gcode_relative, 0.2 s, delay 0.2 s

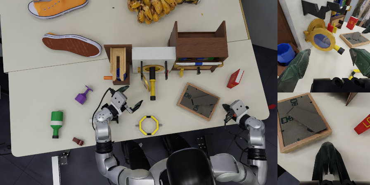R 209 -292 33, 68 34 -64, 45 -89 0, 0. L 330 94 119, 45 -85 -28, -86 -50 12, 82. Camera 140 118 1106, 19 -4 -98, -21 -98 0

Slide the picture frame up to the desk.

T1 G91 G1 X-0.6 Y0.7 Z-1.1 A0.0 B0.1 C0.0 S0.0
